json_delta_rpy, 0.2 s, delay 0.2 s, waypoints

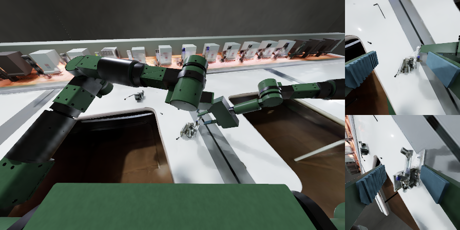R 504 -177 873, 35 59 -73, -36 -63 -68, 58. L 491 -79 964, 51 -11 -85, -21 -98 0, 86. Base. Head 0 46. Camera 138 -1 1283, 69 0 -72, 0 -100 0

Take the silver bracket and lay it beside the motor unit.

{"right": {"position": {"x": 5.4, "y": 12.3, "z": -24.1}, "rotation": {"roll": 0.1, "pitch": 0.0, "yaw": -0.6}}, "left": {"position": {"x": -0.6, "y": -0.7, "z": -0.4}, "rotation": {"roll": 0.0, "pitch": 0.0, "yaw": -0.1}}, "head": {"pan": 0.0, "tilt": -0.1}}
